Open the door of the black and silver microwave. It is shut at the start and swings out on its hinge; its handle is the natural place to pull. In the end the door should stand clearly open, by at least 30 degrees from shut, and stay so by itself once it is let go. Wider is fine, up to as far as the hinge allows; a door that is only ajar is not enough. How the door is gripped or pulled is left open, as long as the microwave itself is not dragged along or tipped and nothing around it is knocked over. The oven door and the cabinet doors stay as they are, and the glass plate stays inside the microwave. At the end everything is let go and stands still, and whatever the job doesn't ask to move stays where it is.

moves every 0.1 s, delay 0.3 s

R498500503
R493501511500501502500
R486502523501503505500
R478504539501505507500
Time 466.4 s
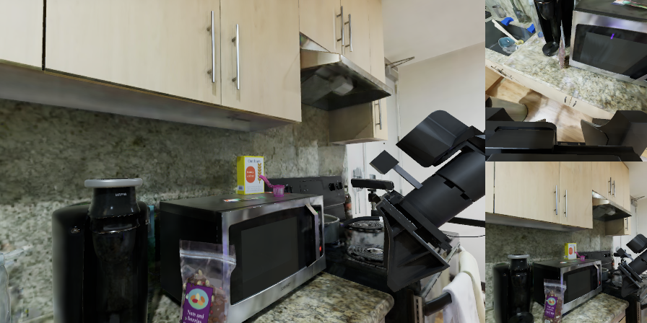C497 R555543341435568534546500589073

R472509555501506509500
R468516568502506510500
R469517579503506512500
R474517587506506514500
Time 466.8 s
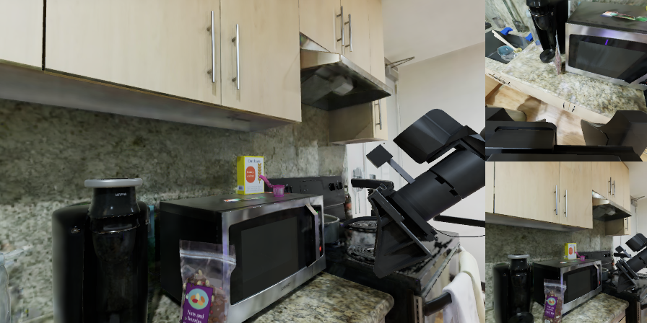C497 R552541348432563538550501587073

R482520594507506514500
R491524597508505513500
R501525597509505512500
R510526593511504511500
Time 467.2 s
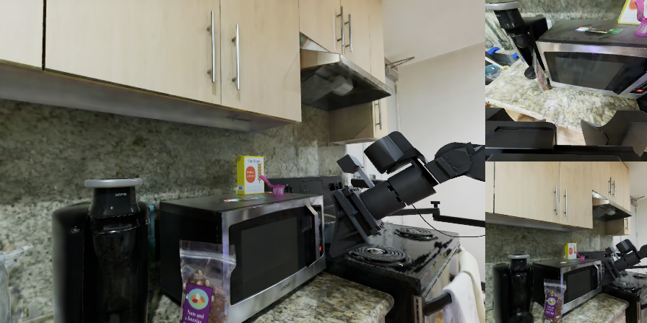C497 R546542373429551549559505580073

R518527586511504510500
R523527577511503508500
R525527566510502507500
R524527554509501505500
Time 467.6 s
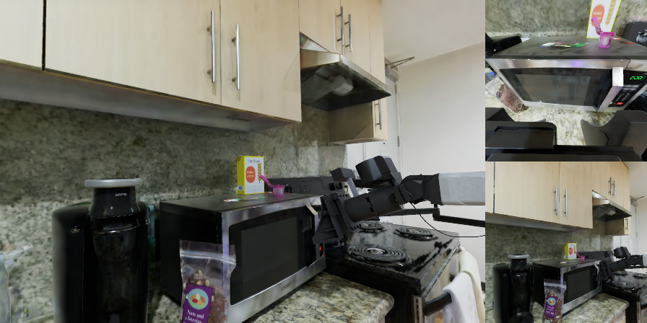C497 R550546405429535561567505574073

R520528540507500503500
R512527525504499501500
R503527512
R498527505498497499500
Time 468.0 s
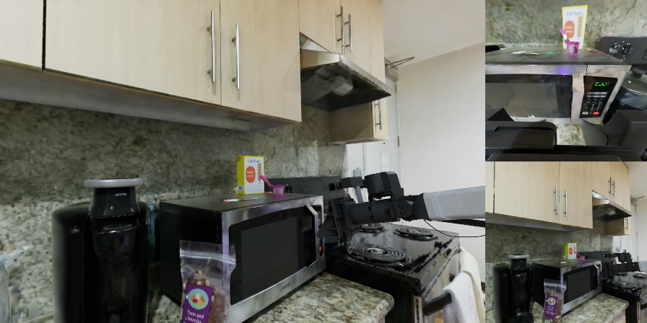C497 R560548426431521570571502570073

R497529503496498498500
R499533502494498497500
R499535502493499497500
R499535502493499497500
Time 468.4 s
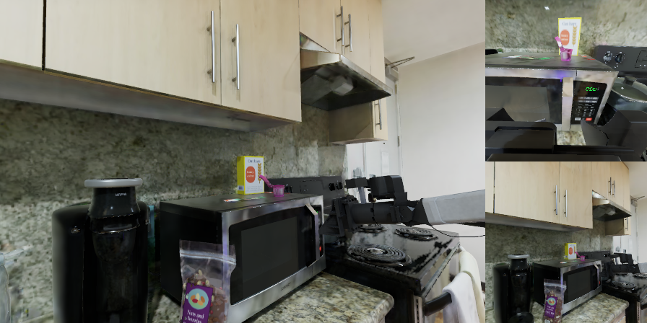C497 R562546430431514571571499570073

R500532502494499497500
R501524501495500498500
R502510500
R502499500
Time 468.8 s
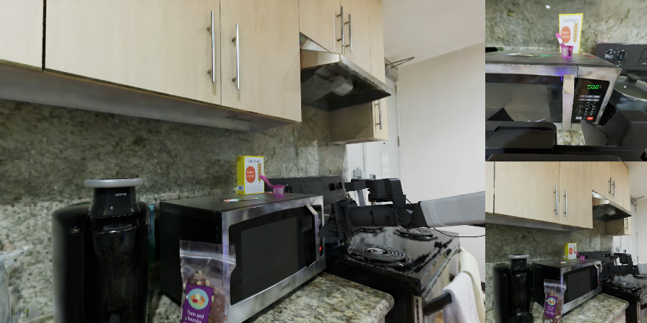C497 R562550431430516570570499571073

R502495500
R502495500
R501495500
R501496500
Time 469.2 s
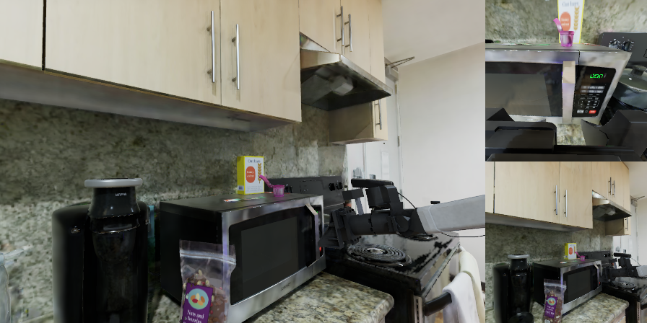C497 R562556431430520569570501571073

R500496499
R500496499
R500496500
R500496500
R500496500
R495495505
R489495510
R485495515501501500493
R483500517500501500493
R484509515497501499500
R485514512496501498500
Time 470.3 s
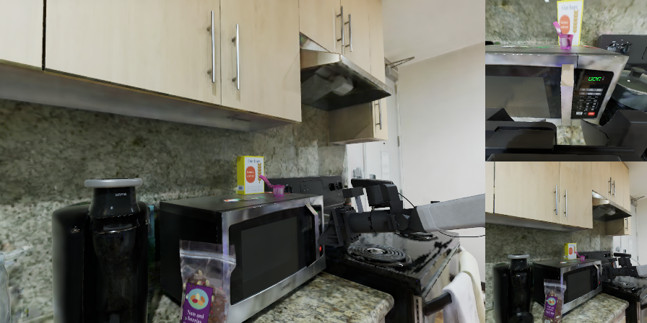C497 R561553432430518569570500571072

R487513510496502498500
R488511509496502498500
R489509509497502499500
R490509509497502499500
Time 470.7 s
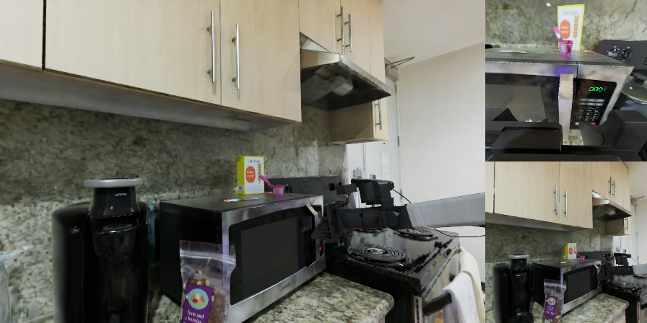C497 R558552436429517569570499572066

R491511507497503499500
R491512507497503499500
R492512505497502499460
R493511505497502499460
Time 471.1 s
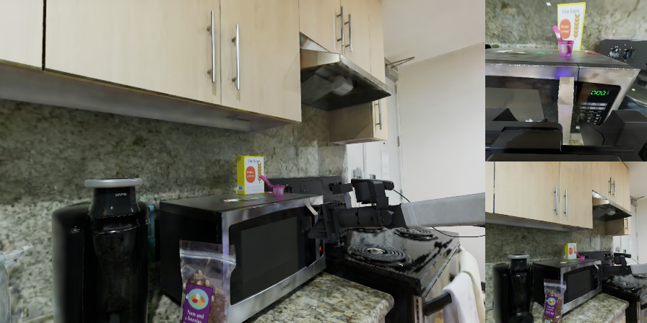C497 R556551438429517569570499572066

R495510504497502499460
R495508504497502499469
R493509502497501499477
R493509502497501499478
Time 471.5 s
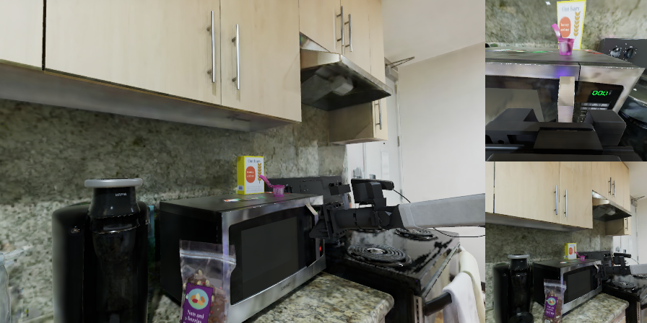C497 R555552439430517569570499571027

R494508502498500499478
R494508502
R494508502
R494508502
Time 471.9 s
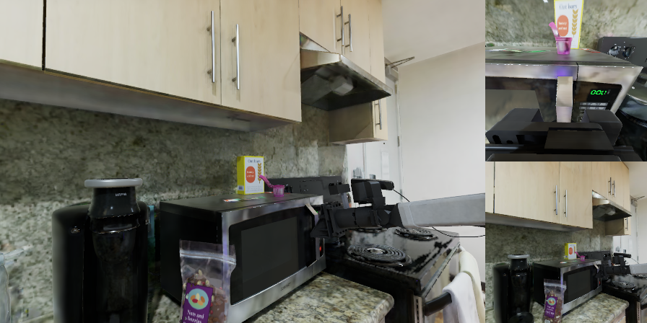C497 R555552439431519570571500570022

R494508502
R494508502
R494508502
R494508502
R494507502
R494508502
R494508502
R494508502
R494508502
R494508502
R494507502
R497504501500501500490
R500500499
R506500491500505500490
R511501484500507500490
R519501472500511500490
R525501462499514499490
R521500468499512499490
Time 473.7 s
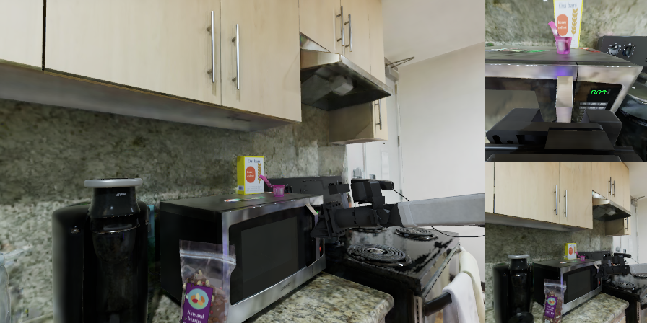C497 R556552439432519571572500569021

R520500466499512499490
R521500462499512500490
R524500454500514500490
R518500465500510500490
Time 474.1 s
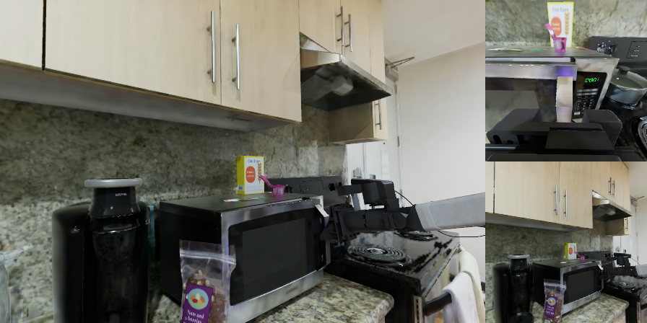C497 R561552431441519578580500560021

R517499465500510499490
R516499462500510499490
R519499452500513499490
R515499462500509499490
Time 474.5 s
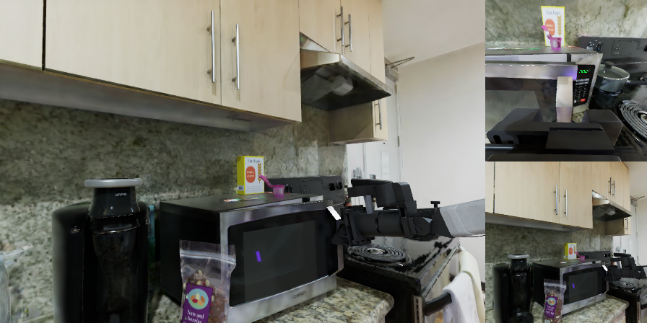C497 R566552420451519585587500550021

R514499462500509499490
R513498458500510499490
R514498448500512499490
R512498459500509499490
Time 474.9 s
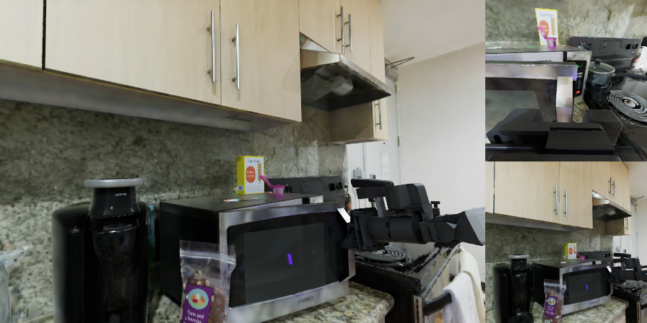C497 R570552410462519590592500539021

R510498459501509499490
R508497456501509499490
R508497448501511499490
R508497461501507498490
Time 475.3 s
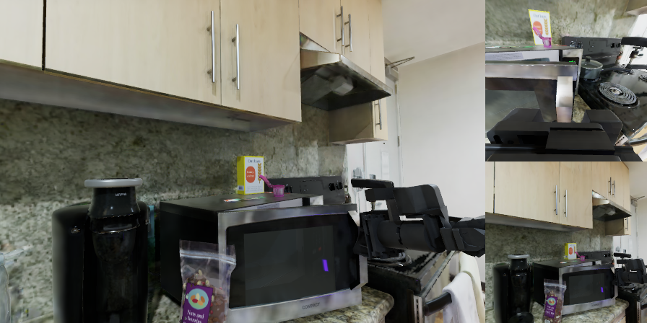C497 R573552399474520594596500527021

R506496461501507498490
R504496457501507498490
R504496461501506498490
R503496464502505498490
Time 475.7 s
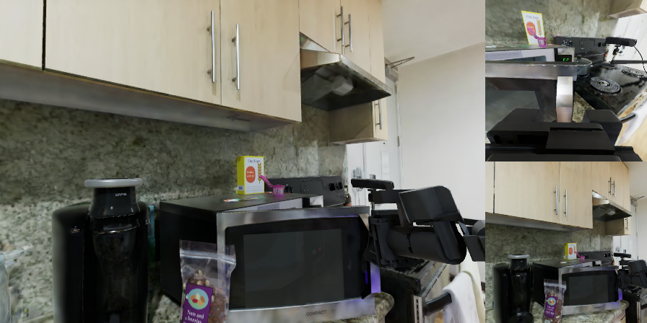C497 R574552388486520597599500514021

R502495467502503498490
R502495471501502498490
R503495476501501498490
R503494483500498497540
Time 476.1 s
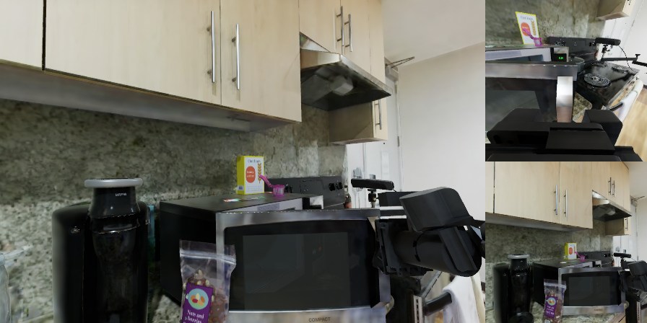C497 R573552378496519598600500504021

R504494487500497497540
R503494485500495498540
R505491484500495500528
R507487475501494501509
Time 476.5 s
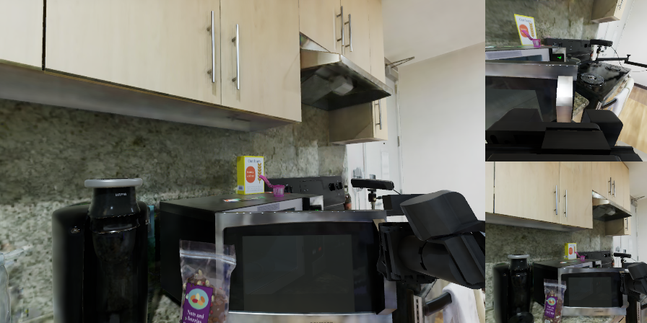C497 R572553372500518598600499500035

R509486468501494501505
R510489475501496501500
R513485477500498500500
R514481477500498500500
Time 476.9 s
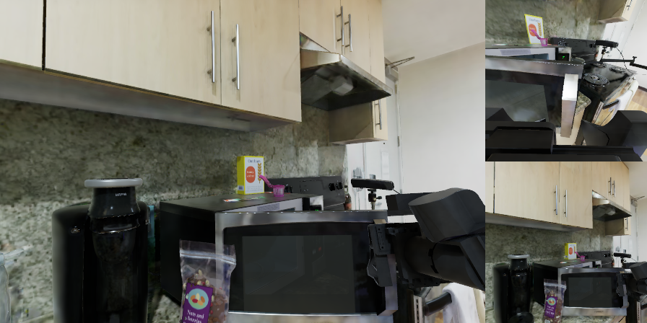C497 R571551367493519598600497507074

R513472478
R513464482501499503500
R515472492501502503500
R516485496501503501500
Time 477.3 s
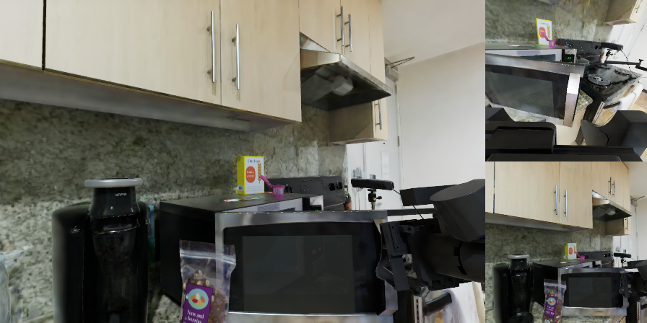C497 R570548358487519597599495514074

R515496498
R512497498
R511495499
R510495499501502503500
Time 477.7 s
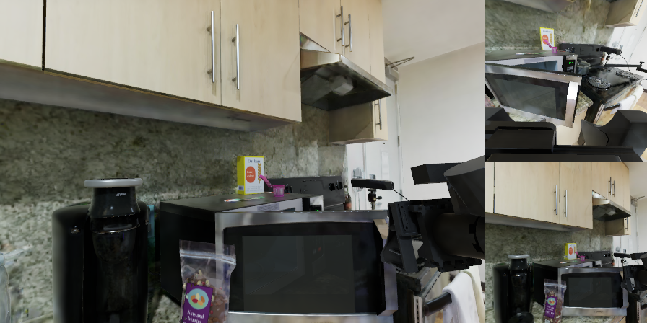C497 R571540356485519597599497515074

R509495499501501503500
R506496499
R503500500
R500504500
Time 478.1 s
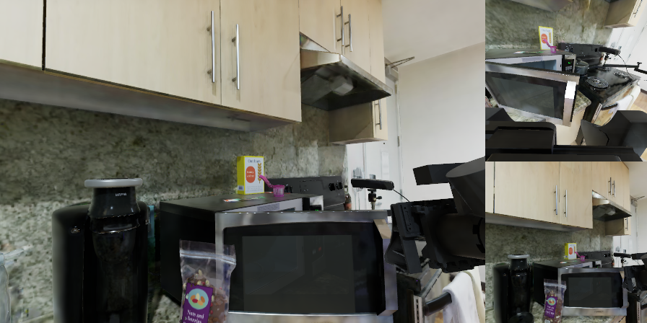C497 R572540355486518597599497514074

R499505500
R499505500
R499505500
R499504500
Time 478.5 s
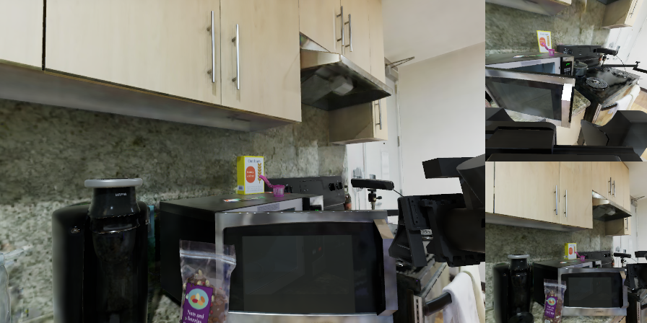C497 R574538355487517598599499514074

R498503500
hold
hold
hold
hold
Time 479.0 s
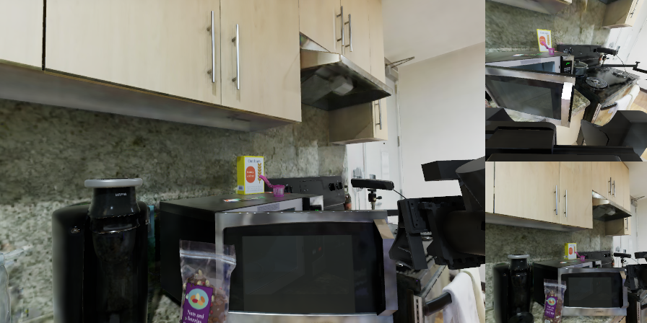C497 R574539355487518598599498514074

hold
hold
hold
hold
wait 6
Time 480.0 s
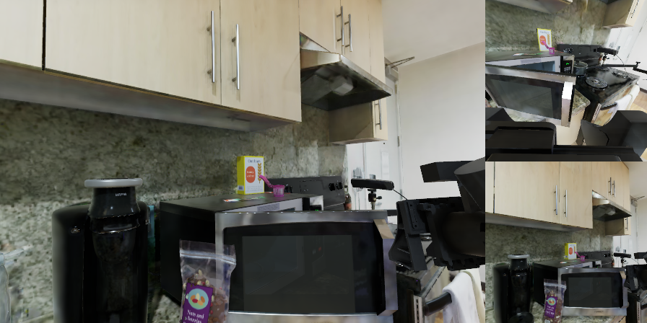C497 R574539355487518598599497514074

hold
hold
hold
hold
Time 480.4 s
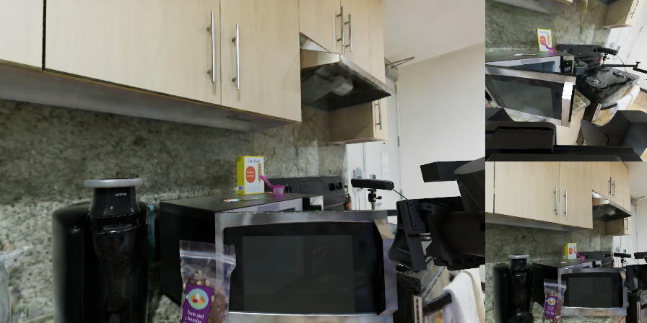C497 R574539355487518598599498514074

done
